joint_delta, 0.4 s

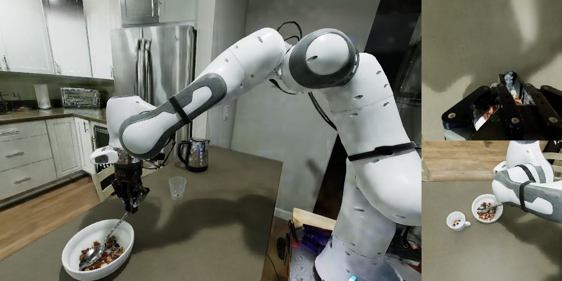R joints 4 30 16 -100 -8 128 -69, 626 208 99, -2 0 -100, -100 -5 2, 19. Camera 224 526 497, 40 -86 -31, -89 -44 8

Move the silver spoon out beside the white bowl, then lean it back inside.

R516523489523477500522518
